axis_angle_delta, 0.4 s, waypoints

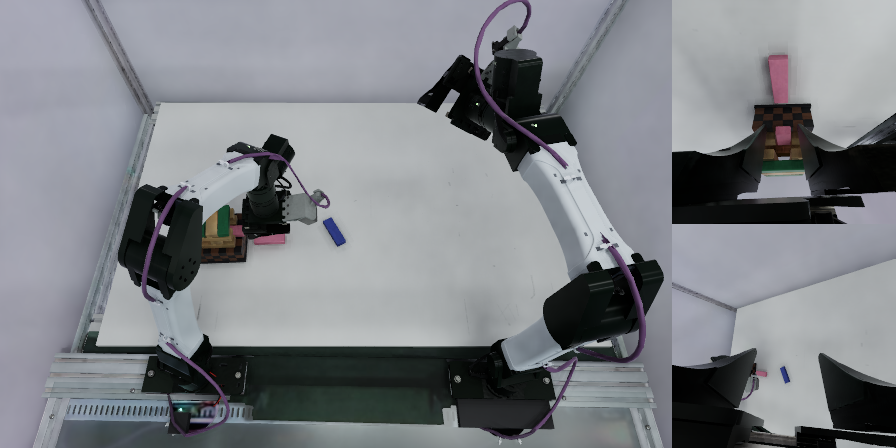R 444 -175 327, 84 29 -46, 0 -85 -53, 92. L 318 214 71, 1 1 -100, -100 -7 -2, 49. Camera -157 15 945, 49 1 -87, 2 -100 -1

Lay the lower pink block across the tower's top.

right position: 0.0 0.0 0.0; rotation: 0.29 -0.88 0.39 0.1
left position: -0.3 2.4 -0.6; rotation: 0.94 0.33 0.03 3.4; gripper: 4.8
